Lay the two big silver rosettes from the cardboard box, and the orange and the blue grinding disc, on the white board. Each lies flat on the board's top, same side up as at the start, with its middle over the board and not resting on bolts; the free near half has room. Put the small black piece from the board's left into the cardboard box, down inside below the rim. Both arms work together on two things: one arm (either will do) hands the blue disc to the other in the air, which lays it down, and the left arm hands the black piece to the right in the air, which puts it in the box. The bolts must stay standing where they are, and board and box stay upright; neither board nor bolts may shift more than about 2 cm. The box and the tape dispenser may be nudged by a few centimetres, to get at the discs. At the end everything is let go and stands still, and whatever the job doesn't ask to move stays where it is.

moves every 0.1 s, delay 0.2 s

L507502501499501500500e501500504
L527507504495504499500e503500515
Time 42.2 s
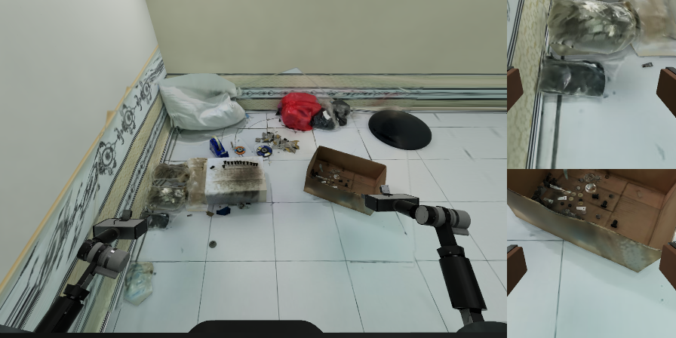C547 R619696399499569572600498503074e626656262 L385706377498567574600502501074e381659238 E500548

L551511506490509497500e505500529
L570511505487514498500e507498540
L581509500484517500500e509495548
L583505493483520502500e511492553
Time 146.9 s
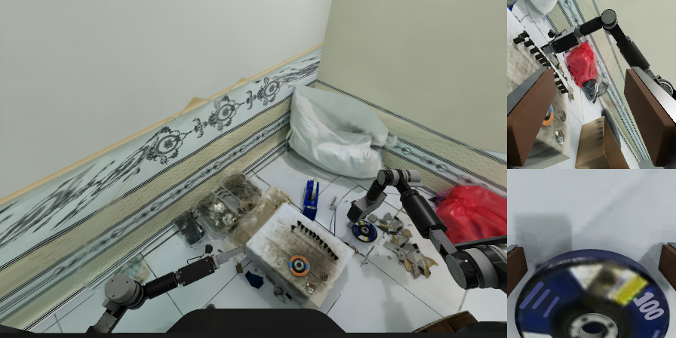C549 R606736374500600500585500552074e618644292 L486676320591501542519410462038e388665210 E500548

R504501488500509500500
R504502489500507500500
R504501489500508500500
R504501487499510499500
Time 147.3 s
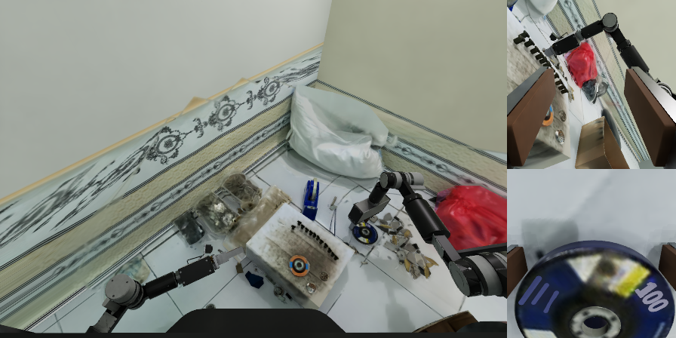C549 R607736371500600500590500543074e619646289 L486676320591501542519410462038e388665210 E500548

R503502488499508500500
R502501488500504500500
R501501486
R501501487
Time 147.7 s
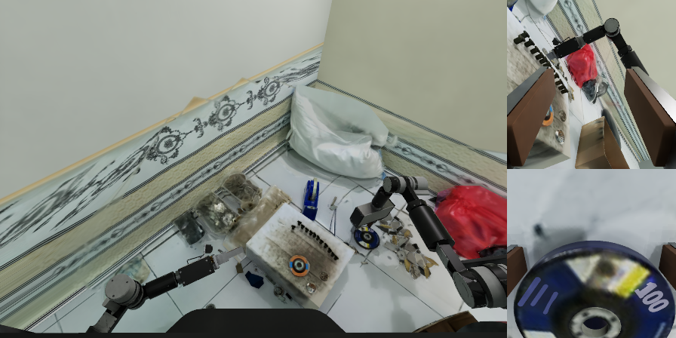C549 R608737366500600500595500532074e621649284 L486676320591501542519410462038e388665210 E500548

R502501487
R502501487
R502501488
R504501488500503500500
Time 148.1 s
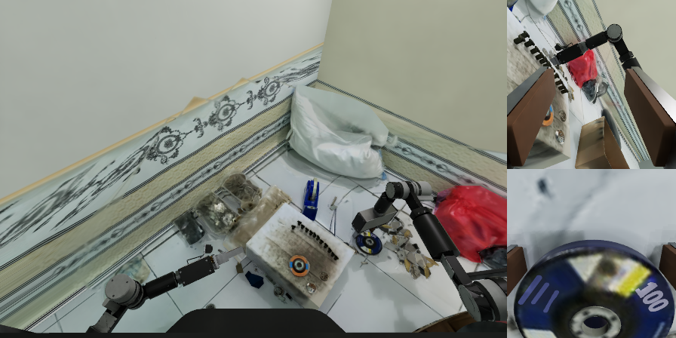C549 R609736360500600500595500532074e623652278 L486676320591501542519410462038e388665210 E500548

R506501487500505500500
R506501488499504500500
R506501489499504500500
R507501489500504500500
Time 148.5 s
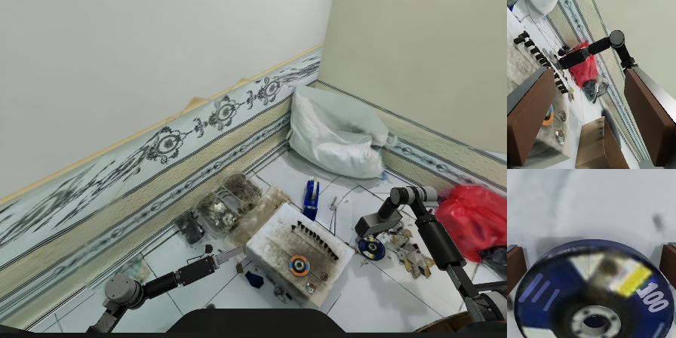C549 R611736355500600500596500527075e625655272 L486676320591501542519410462038e388665210 E500548

R508501489500504500500
R509501489500508500500
R509501490500511500500
R508502491499510500500
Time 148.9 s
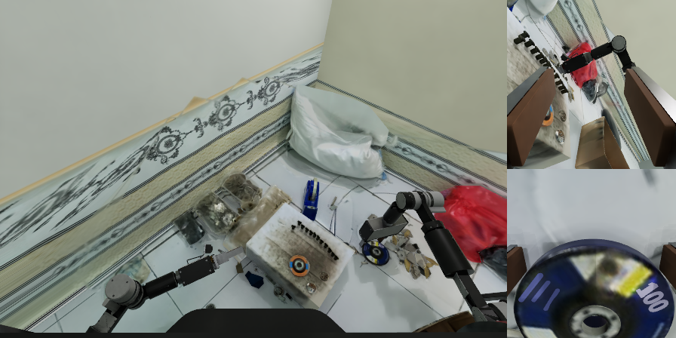C549 R614736350500600500598500520075e627656267 L486676320591501542519410462038e388665210 E500548

R508501491499511500500
R509501490500514500500
R507501492500511500500
R506501491500511500500
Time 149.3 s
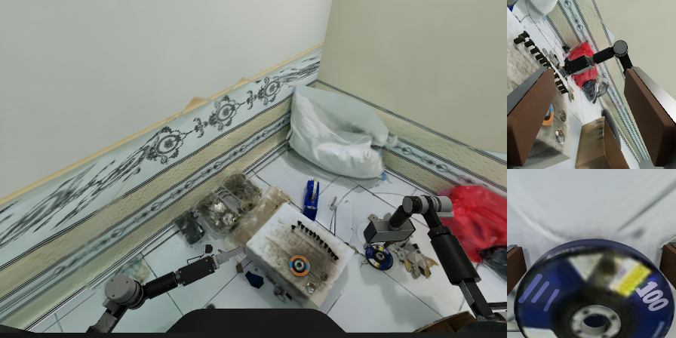C549 R617736346500600500600500503075e628658263 L486676320591501542519410462038e388665210 E500548

R507501489500514500500
R506501491499511500500
R505501491500512500500
R505501488500516500500
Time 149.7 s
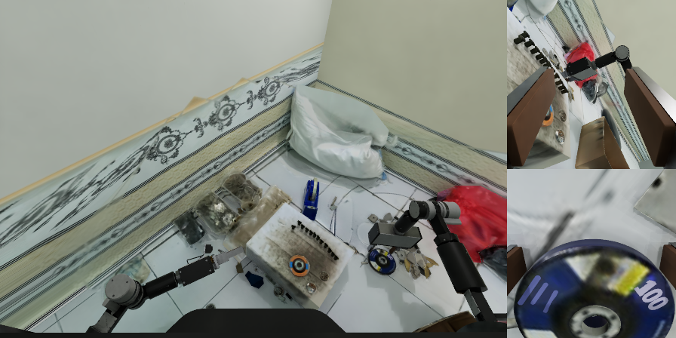C549 R620736342500600500599500484075e628659258 L486676320591501542519410462038e388665210 E500548

R503502491499510501500
R502501492500511501500
R504501488500517500500
R502502491499510500500
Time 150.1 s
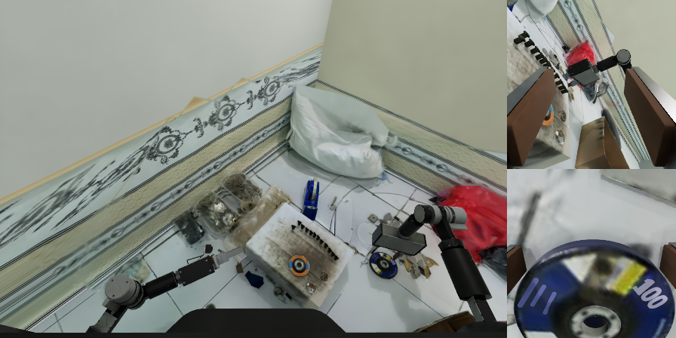C549 R622736338500600500594500465075e628660254 L486676320591501542519410462038e388665210 E500548

R501501492500509500500
R502501488500516500500
R500502491499510500500
R499501492500509500500
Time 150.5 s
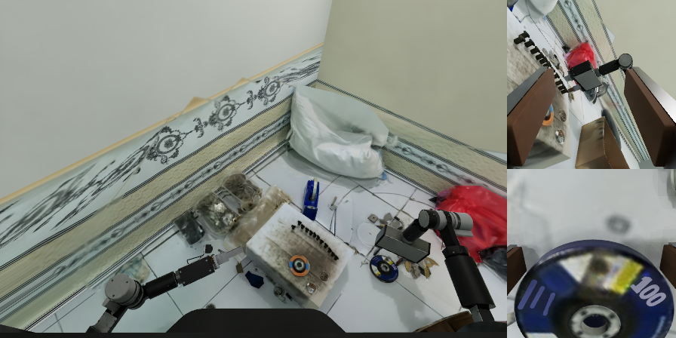C549 R623736334500600500585500447075e627662250 L486676320591501542519410462038e388665210 E500548

R500500488500516500500
R499501491499510500500
R498502492500510500500
R498501488500516500500
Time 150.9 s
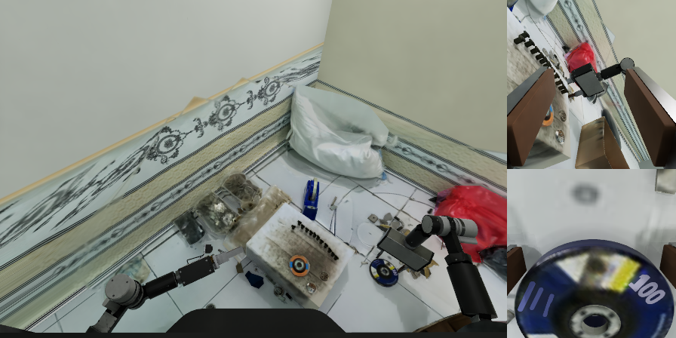C549 R623736329500600500574500433075e624663245 L486676320591501542519410462038e388665210 E500548

R498501491499510501500
R497502492500510501500
R496501489500516500500
R496501492499510500500
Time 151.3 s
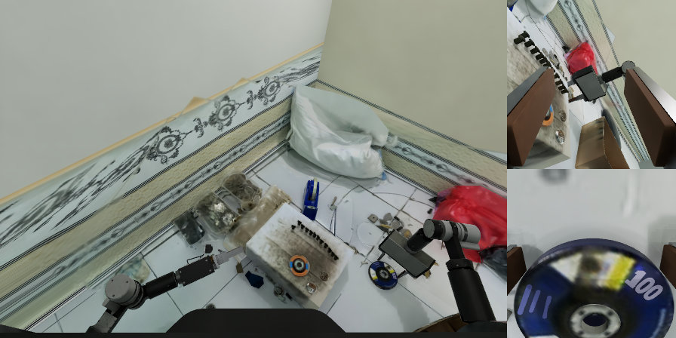C549 R623736326500600500561500420075e621664242 L486676320591501542519410462038e388665210 E500548

R495502493500510500500
R494501489500516500500
R496501492499510501500
R495502493500510500500
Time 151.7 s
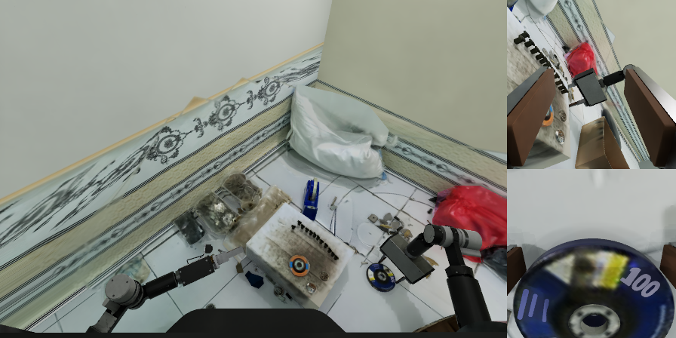C549 R621736322501600500543500410075e617665238 L486676320591501542519410462038e388665210 E500548

R492501490500516500500
R494501493499509501500
R494502494500510500500
R491501492500517500500
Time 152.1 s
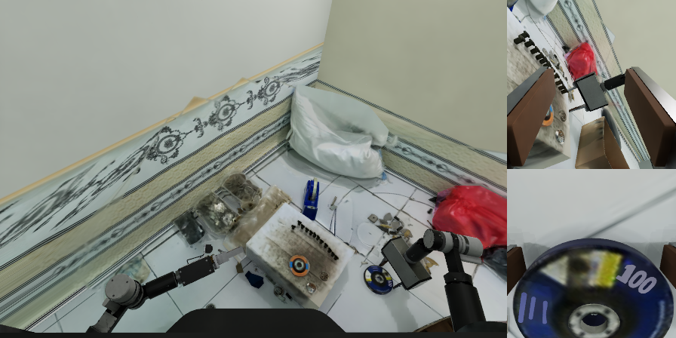C549 R619736318500600500526500403075e612666234 L486676320591501542519410462038e388665210 E500548

R489501490499517501500
R489501491500517500500
R488502492500518500500
R487502493499517501500
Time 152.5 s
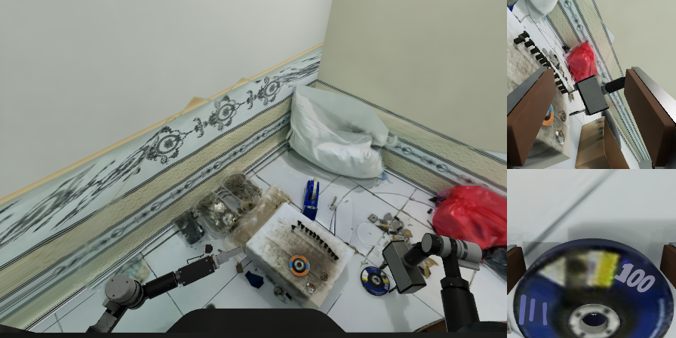C549 R615736315501600500502500400075e606666232 L486676320591501542519410462038e388665210 E500548

R492501496499510501500
R500500500500500500500
R500500500500500500500 B500500500
R498502498499507500500
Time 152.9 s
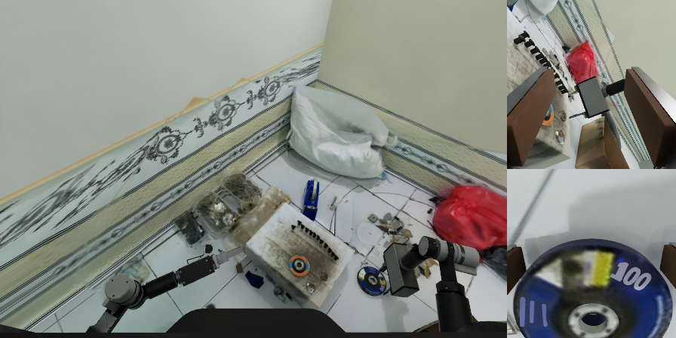C549 R613736313501600500487500401075e600666230 L486676320591501542519410462038e388665210 E500548

R497502499
hold
hold
R500503500
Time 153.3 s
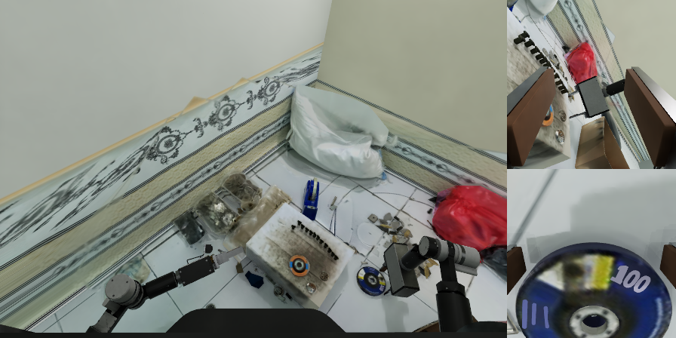C549 R613736313501600500484500401075e600666230 L486676320591501542519410462038e388665210 E500548

R500504500500501501500
R495503498500506501500
R489502496500511500500
R492501497500507500500
R493500497500507501500
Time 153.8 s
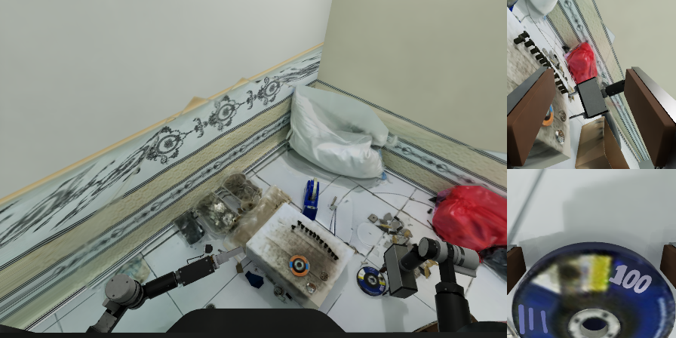C549 R612737312500600500478500403075e598666229 L486676320591501542519410462038e388665210 E500548

R491500497500512501500
R490501497499512500500
R490501498499511500500
R493500499500508500500
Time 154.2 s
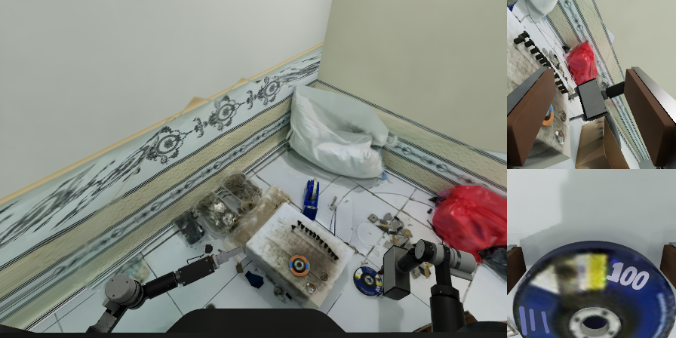C549 R609737311500600500463500407075e593665228 L486676320591501542519410462038e388665210 E500548

R494500499500507500500
R493501499500508501500
R492501500500508501500
R495501500500505500500
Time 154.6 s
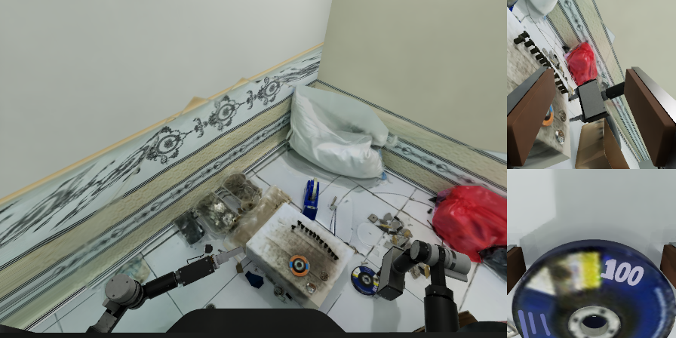C549 R606737310500600500452500412075e589664228 L486676320591501542519410462038e388665210 E500548

R496501500500504500500
R495500500500506500500
R494500500500506500500e500500499
R494501500500506500500e503501499
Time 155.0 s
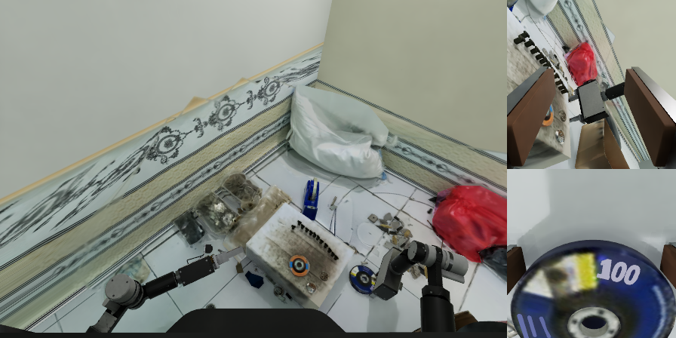C549 R604737310500600500443500418075e586664228 L486676320591501542519410462038e388665210 E500548

R497501500500504500500
R497501500
R497501501500502500500
R497501501
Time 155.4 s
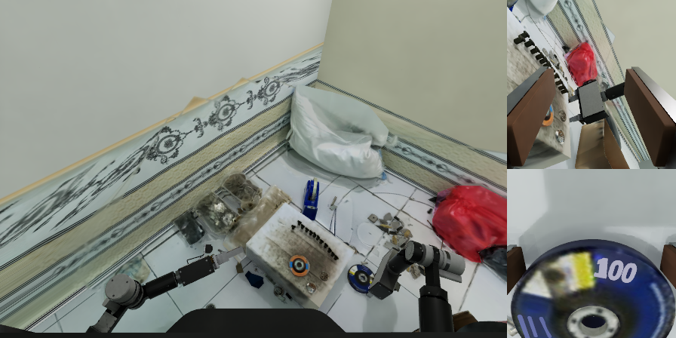C549 R602737311500600500437500422075e585664228 L486676320591501542519410462038e388665210 E500548

R496500501499501501500
R496500502499502501500e506501502
R497501502e507502500
hold
